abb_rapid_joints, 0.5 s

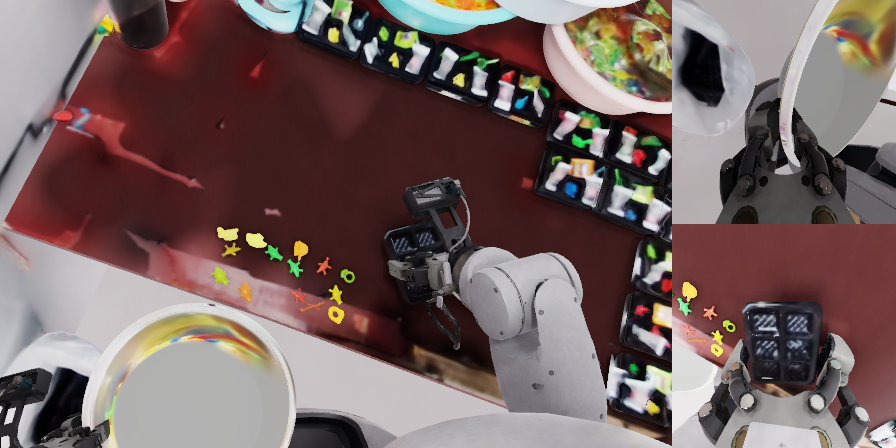R joints -93 -90 73 -116 -95 1 80, 345 -114 55, 40 12 -91, 27 -96 -1, 100. L joints 123 -69 -106 -86 36 -28 -46, 131 346 -94, 33 -44 -83, 14 -85 51, 7. Camera 151 193 854, 29 -21 -93, -6 -98 20
T_ROB_R: MoveAbsJ [-93.4,-90.1,72.6,-116.2,-95.1,1.4,80.0], vmax, fine, tool0;
T_ROB_R: g_MoveTo 99.5;
T_ROB_L: MoveAbsJ [122.6,-69.4,-106.2,-85.9,35.6,-28.4,-46.2], vmax, fine, tool0;
T_ROB_L: g_MoveTo 7.3;

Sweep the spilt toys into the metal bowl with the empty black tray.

T_ROB_R: MoveAbsJ [-76.2,-86.0,70.0,-101.0,-79.2,-22.9,81.4], vmax, fine, tool0;
T_ROB_R: g_MoveTo 95.9;
T_ROB_L: MoveAbsJ [119.0,-78.3,-96.0,-98.1,44.5,-13.0,-48.5], vmax, fine, tool0;
T_ROB_L: g_MoveTo 0.0;
